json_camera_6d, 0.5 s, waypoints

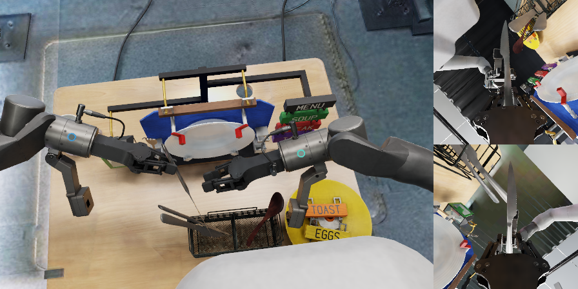R -13 68 659, -94 30 16, -3 39 -92, 28. L -83 39 647, 93 29 22, -11 -34 93, 16. Camera 912, 0 -36 -93
{"right": {"position": [-0.013, 0.068, 0.659], "rotation": [0.338, 0.869, 0.360, -0.034, 0.394, -0.919], "gripper": 0.028}, "left": {"position": [-0.083, 0.039, 0.647], "rotation": [-0.345, 0.895, 0.282, -0.115, -0.339, 0.934], "gripper": 0.016}}

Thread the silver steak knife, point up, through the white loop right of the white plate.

{"right": {"position": [-0.030, 0.073, 0.662], "rotation": [0.335, 0.868, 0.366, -0.001, 0.389, -0.921], "gripper": 0.028}, "left": {"position": [-0.083, 0.039, 0.647], "rotation": [-0.346, 0.890, 0.298, -0.110, -0.354, 0.929], "gripper": 0.000}}
